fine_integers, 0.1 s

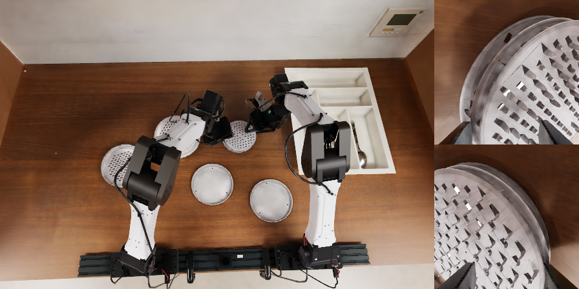R 429 -111 36, -12 50 -86, 14 -84 -52, 41. L 408 -19 33, 9 -50 -86, 19 -84 50, 42. Camera 35 45 931, 36 -3 -93, -3 -100 2
42914,-11084,3561,-25911,-2302,993,4094,40751,-1869,3326,25982,2740,453,4166

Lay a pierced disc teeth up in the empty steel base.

42659,-10582,3838,-25899,-2371,992,4102,41116,-2671,3822,25905,2683,541,4156
